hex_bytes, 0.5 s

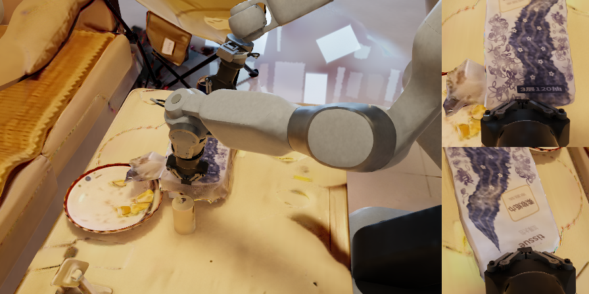R -40 794 1098, -38 92 -13, -86 -30 41, 0. L -83 801 822, -7 95 31, 98 12 -14, 0. Camera 851, 0 64 77, 100 0 0

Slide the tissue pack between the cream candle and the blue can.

79F8277EC800800800FFF78A80F7D3800800800FFF
